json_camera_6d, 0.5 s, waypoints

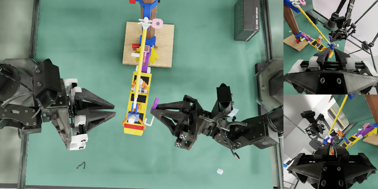R 36 39 573, -94 -34 0, 21 -58 79, 9. L -74 33 507, 90 -4 43, 30 78 -55, 14. Camera 795, -3 -17 -98
{"right": {"position": [0.036, 0.039, 0.573], "rotation": [0.266, -0.740, -0.617, 0.209, -0.581, 0.787], "gripper": 0.009}, "left": {"position": [-0.074, 0.033, 0.507], "rotation": [0.313, -0.621, -0.719, 0.300, 0.783, -0.545], "gripper": 0.014}}

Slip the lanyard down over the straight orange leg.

{"right": {"position": [0.028, 0.035, 0.605], "rotation": [0.148, -0.789, -0.596, 0.229, -0.559, 0.797], "gripper": 0.007}, "left": {"position": [-0.077, 0.022, 0.571], "rotation": [0.449, -0.283, -0.848, 0.218, 0.955, -0.203], "gripper": 0.015}}
